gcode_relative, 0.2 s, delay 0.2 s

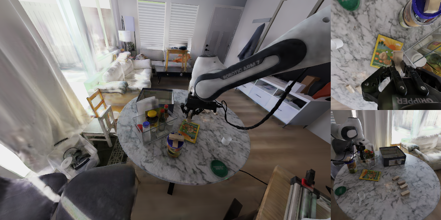R 630 16 168, 6 -3 -100, 71 71 2, 24. Camera 351 457 577, 60 -53 -60, -63 -78 6

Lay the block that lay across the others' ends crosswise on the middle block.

G91 G1 X-10.1 Y47.9 Z5.3 A-0.4 B-0.6 C-0.9 S0.0
